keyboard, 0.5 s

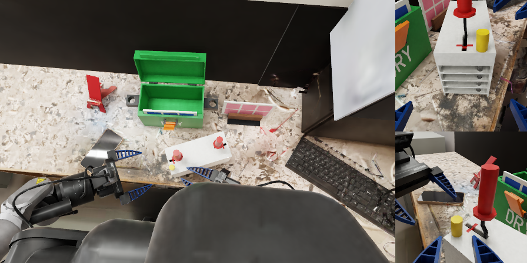R -27 766 72, -87 23 43, 45 1 89, 30. L -172 812 94, 87 37 33, 35 1 -94, 102. Camera 914, 0 97 26, 100 0 0

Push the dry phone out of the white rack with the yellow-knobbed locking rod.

R> a6 f4 w4 q1 L> a5 f5 s1 k1 e2 j1
